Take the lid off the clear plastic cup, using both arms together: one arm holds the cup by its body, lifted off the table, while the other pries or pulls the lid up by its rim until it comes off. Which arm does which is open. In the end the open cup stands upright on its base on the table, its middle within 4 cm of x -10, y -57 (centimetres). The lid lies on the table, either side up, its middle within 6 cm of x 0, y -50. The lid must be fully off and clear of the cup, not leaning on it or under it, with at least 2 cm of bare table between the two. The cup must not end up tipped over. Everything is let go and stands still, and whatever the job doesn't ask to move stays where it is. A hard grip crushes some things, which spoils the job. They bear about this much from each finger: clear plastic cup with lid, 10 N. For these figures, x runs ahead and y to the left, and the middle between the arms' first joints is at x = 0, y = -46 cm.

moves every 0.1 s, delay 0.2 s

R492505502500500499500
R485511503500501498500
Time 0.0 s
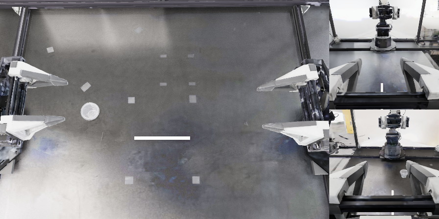C572 R541617290400496496496499600060 L458618294600500500500499400060

R466526509500502496500
R450535512500502494500
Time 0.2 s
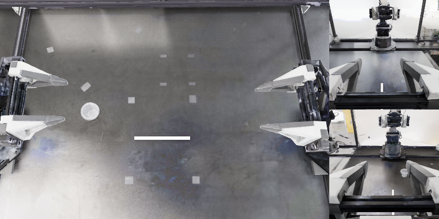C572 R540618290400497495495499600060 L458618294600500500500499400060

R440541516500503493500
R437538515500503494500
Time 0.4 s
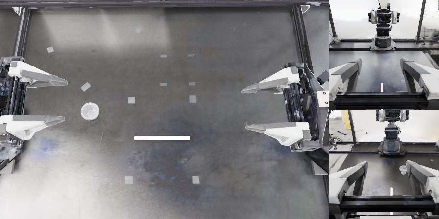C572 R533625291400502497497500600060 L458618294600500500500499400060

R436537514499503495500
R436535514500503496500
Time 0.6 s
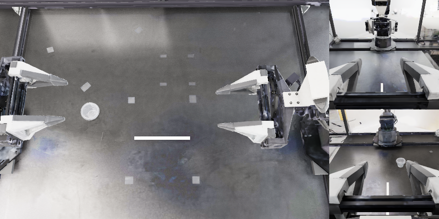C572 R525633294400507499499500600060 L458619294600500500500499400060

R437535515500503496500
R437537515500503495500
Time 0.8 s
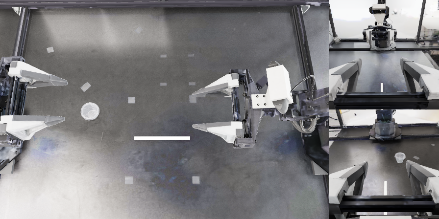C572 R512644297401514501501501600060 L458619294600500500500499400060

R437536515500503495500
R437536515500503496500
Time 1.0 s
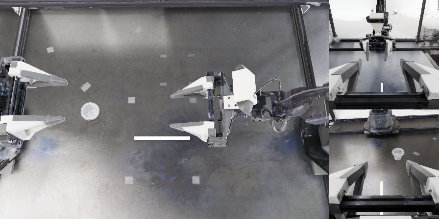C572 R504650299402518502503501600060 L458619294600500500500499400060

R439537514500503495500
R439538513501503495500
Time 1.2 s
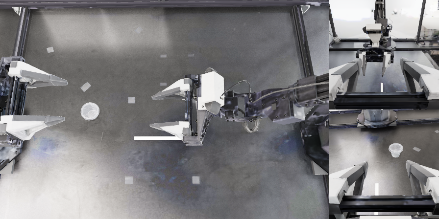C572 R493659301403523504505501600060 L458619294600500500500499400060

R449531510501503496500
R458523508500503498500
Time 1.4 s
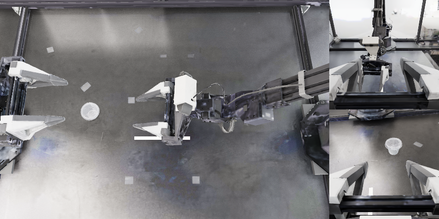C572 R480672304405530506507502600060 L458619294600500500500499400060

R470509505
R479500502501500502500
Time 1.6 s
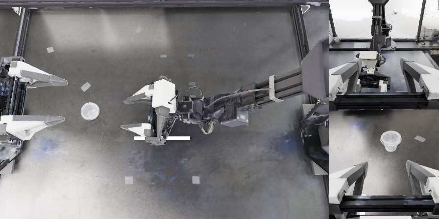C572 R473681306407535508509501600060 L458619294600500500500499400060

R487489501501500503500
R491483499501500504500
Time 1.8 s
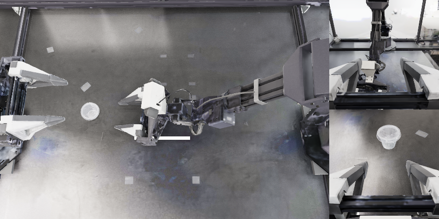C572 R469686307408537509511502599060 L458619294600500500500499400060

R492479498501499504500
R493479499501499504500
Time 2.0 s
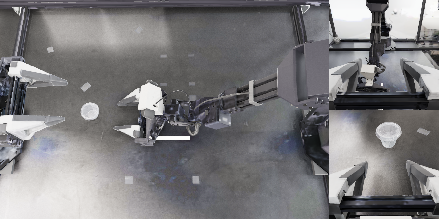C572 R468688308408538510511501599060 L458619294600500500500499400060

R493479499501499505500
R494478499501500505500
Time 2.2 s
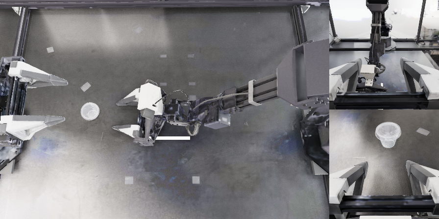C572 R468688308408538510511501599060 L458619294600500500500499400060

R495480499501500504500
R495482499501500504500
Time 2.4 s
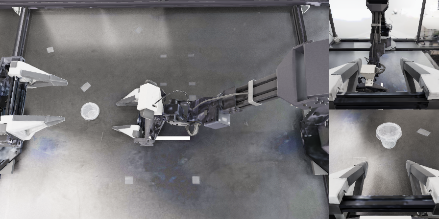C572 R467688307408537510511501599060 L458619294600500500500499400060

R497486498
R498492498
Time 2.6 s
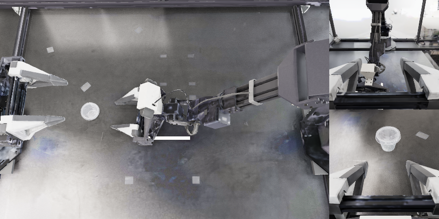C572 R467686308407536510511501599060 L458619294600500500500499400060

R499496498
R499498498
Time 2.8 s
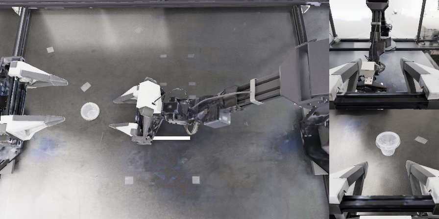C572 R466684308407535510511501599060 L458619294600500500500499400060

hold
hold
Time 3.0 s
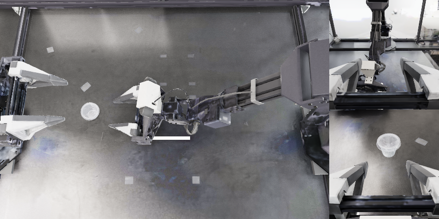C572 R466683308407534510511501599060 L458619294600500500500499400060

hold
hold
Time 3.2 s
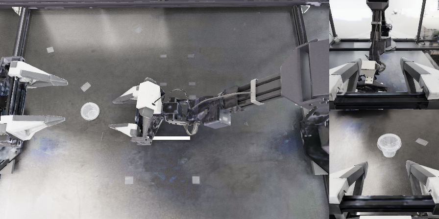C572 R466683307406534510511501599060 L458619294600500500500499400060

hold
R493508503
R486515505
R477524507
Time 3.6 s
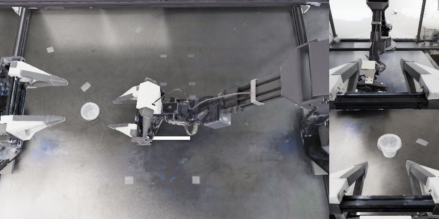C572 R466683307406534510511501599060 L458619294600500500500499400060

R472531508
R472528507499501497500
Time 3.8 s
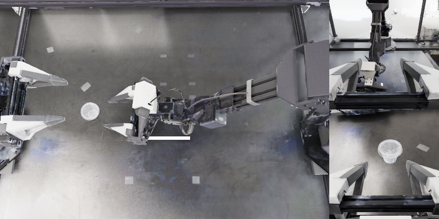C572 R462683307406532510510500599060 L458619294600500500500499400060

R476523509499502497500
R484516507
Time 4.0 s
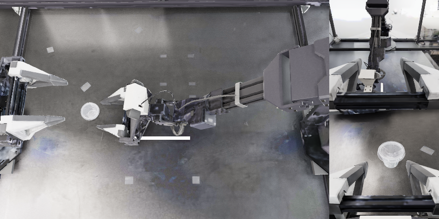C572 R456686308406532509510500600060 L458619294600500500500499400060

R490513507
R496512504
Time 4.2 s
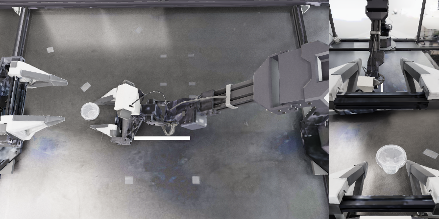C572 R452688308406532510510500599060 L458619294600500500500499400060

R499511504
R502512505
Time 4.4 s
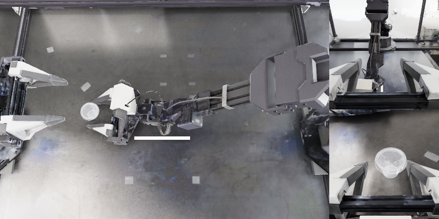C572 R450688309406532510511501599060 L458619294600500500500499400060

R502511504
R502511504
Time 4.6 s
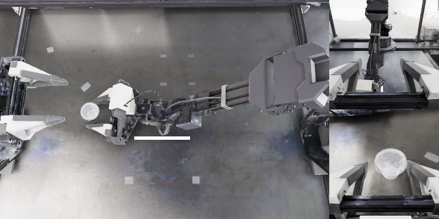C572 R450688309406532510511501599060 L458619294600500500500499400060

R502511504
R502509504
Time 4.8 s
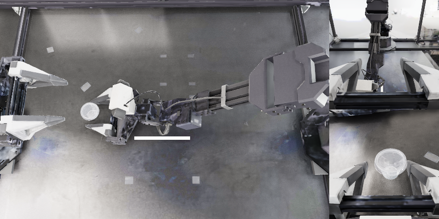C572 R450689309406532510511501599060 L458619294600500500500499400060

R501506503
R500502502
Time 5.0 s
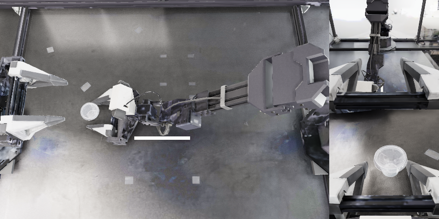C572 R450690309406533510511501599060 L458619294600500500500499400060

hold
hold
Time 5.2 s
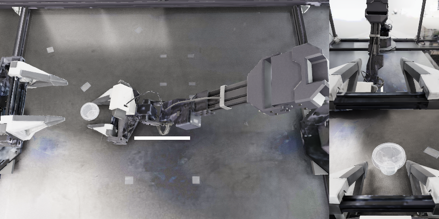C572 R450691309406534510511501599060 L458619294600500500500499400060

hold
hold
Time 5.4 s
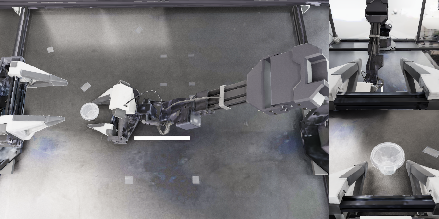C572 R450691310407534510511500599060 L458619294600500500500499400060

R501502500500500500495
R500501501500500500495
R500501501500500500494
R500500500500500500494
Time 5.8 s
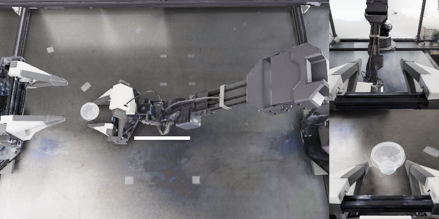C572 R450692310407534510511500599057 L458619294600500500500499400060

R500499500500500501494
R500500500499500500494
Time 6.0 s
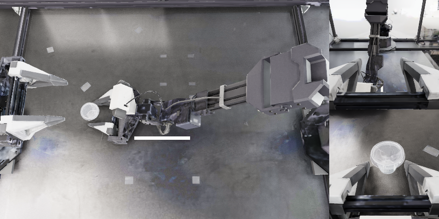C572 R450692310407534510511500599053 L458619294600500500500499400060

R500500500500500500494
R500500499500500500494
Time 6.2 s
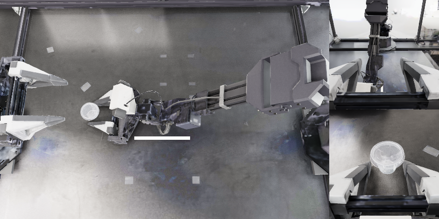C572 R450692310407534510511500599049 L458619294600500500500499400060

R500499500499500500494
R500499499500500501494
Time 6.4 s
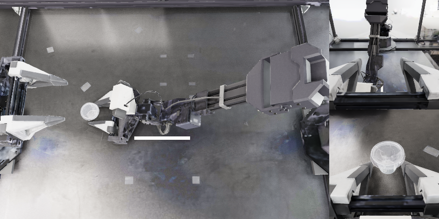C572 R450692310407534510511500599044 L458619294600500500500499400060

R500500499500500500494
R500499500500500500494
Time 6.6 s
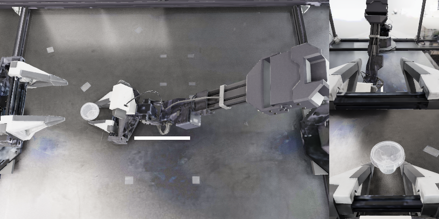C572 R450692310407534510511500599040 L458619294600500500500499400060

R501500501500500500494
R501500500500500500494
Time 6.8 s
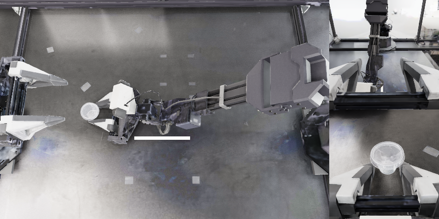C572 R450692310406534510511501599036 L458619294600500500500499400060

R501501499500500500495
R501501500
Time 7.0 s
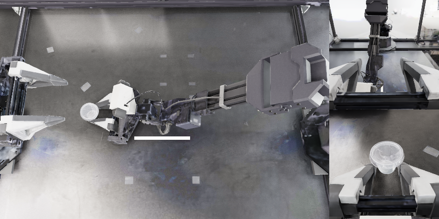C572 R450692310406534510511500599032 L458619294600500500500499400060

hold
R502495499500499500507
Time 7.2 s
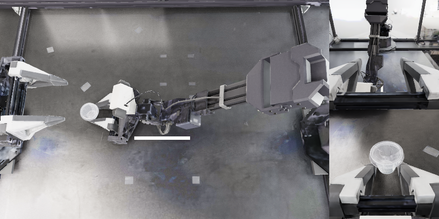C572 R450692310406534510511501599032 L458619294600500500500499400060

R502487499
R515476494500498500500
R527463489500497500500
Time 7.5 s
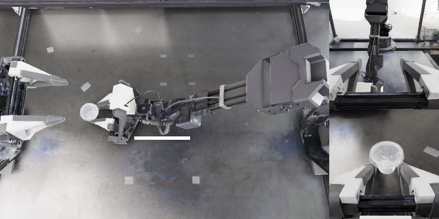C572 R450692310406534510511500599032 L458619294600500500500499400060

R545462482499496501500 L505504499500500501500
R557468476499495501500 L509508498500500502500
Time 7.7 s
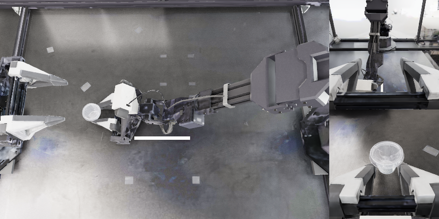C572 R452690309407535509510500600032 L458619294600500500500499400060

R565480470500494501500 L521520495500501505500
R568487466500493501500 L531529492500502508500
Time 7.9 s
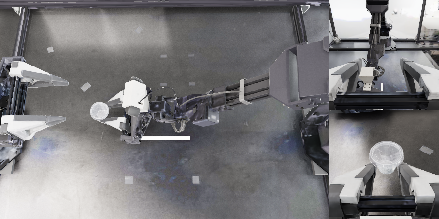C572 R461683307407535507508500600032 L458619294600501500500499400060

R569495467500493501500 L542538490501502510500
R570499467500493500500 L548540489501502510500
